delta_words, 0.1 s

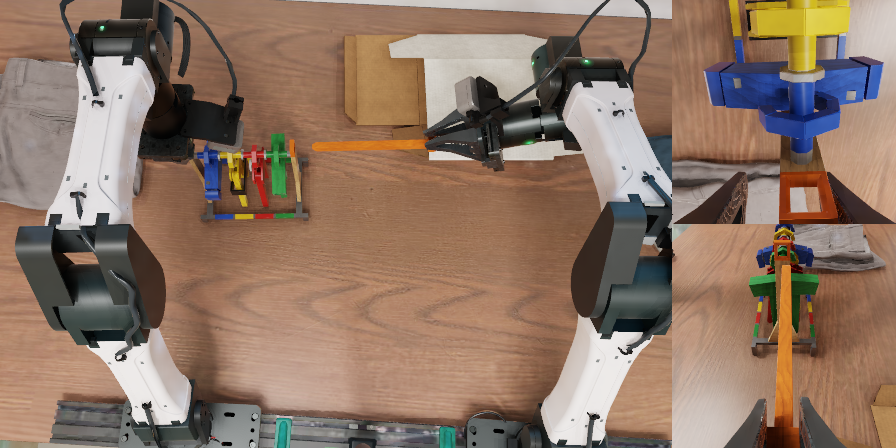R 134 732 350, -93 37 -2, -2 0 100, 16. L -223 753 347, -2 100 0, -2 0 -100, 35. Camera 921, 0 96 30, 100 0 0

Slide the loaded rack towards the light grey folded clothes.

R left 5 up 9 near 7 tipnear 1 cw 1 tipright 1 close 16 L right 9 down 6 near 7 tipnear 2 ccw 2 close 1
